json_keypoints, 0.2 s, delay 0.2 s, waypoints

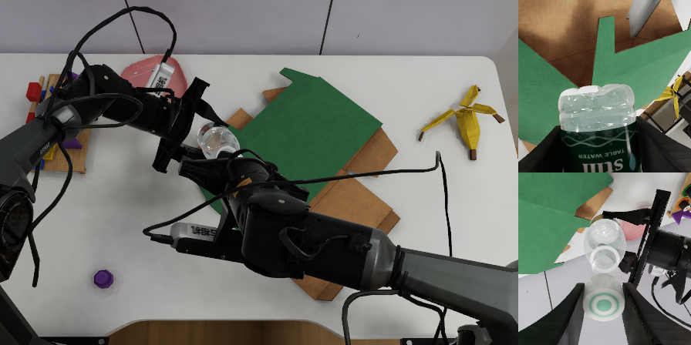R 254 26 272, 65 20 -73, 11 93 35, 29. L 366 73 136, 5 -68 -73, 74 -46 48, 56. Camera -5 2 856, 39 -1 -92, 0 -100 1
{"right": {"points": [176.0, 2.2, 360.2, 251.0, 3.5, 263.3, 256.5, 49.4, 280.7]}, "left": {"points": [359.4, 155.1, 224.0, 394.2, 56.1, 154.6, 337.7, 90.9, 118.0]}}

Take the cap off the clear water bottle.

{"right": {"points": [173.9, 2.1, 361.4, 249.0, 17.1, 268.4, 251.4, 35.7, 275.6]}, "left": {"points": [360.8, 157.8, 223.5, 381.6, 67.6, 145.1, 355.4, 83.4, 127.9]}}
